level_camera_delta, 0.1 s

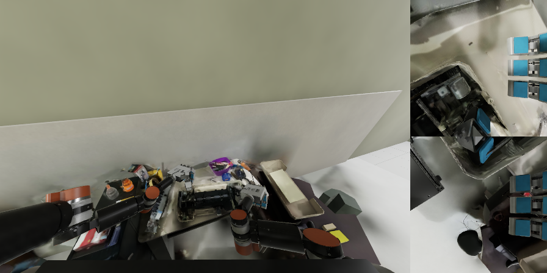R 264 709 397, 8 93 -36, -94 -5 -34, 43, tips -100 -62 138, -104 -118 139, -78 -135 136, -51 -149 131. L -110 684 517, 4 98 -21, -9 21 97, 43, tips -100 64 137, -102 120 137, -75 135 136, -46 146 129. Base. Camera 754, 0 49 87, 100 0 0

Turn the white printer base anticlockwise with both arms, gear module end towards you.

R500506500500500500492t500498499i506509495m506510495r506510495 L499509500500500500492t500502499i506490495m506490495r505490494 B500500500
